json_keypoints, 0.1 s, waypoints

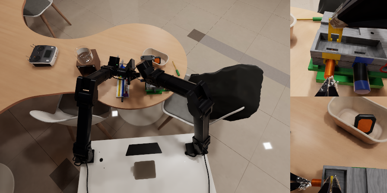R 459 -58 131, 76 -2 -65, -3 -100 -1, 2. L 466 -8 73, -3 -94 -33, -100 0 9, 0. Camera -139 -7 927, 47 -2 -88, -7 -100 -1
{"right": {"points": [368.4, -55.8, 209.5, 459.6, -46.7, 131.2, 458.9, -68.9, 131.1]}, "left": {"points": [470.0, 104.9, 111.9, 456.3, -8.4, 73.6, 476.3, -8.5, 71.9]}}

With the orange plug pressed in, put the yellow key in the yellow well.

{"right": {"points": [368.3, -57.0, 210.6, 460.4, -49.7, 133.3, 459.7, -69.7, 133.2]}, "left": {"points": [470.6, 116.1, 115.5, 457.8, 2.3, 78.2, 478.1, 2.4, 76.7]}}
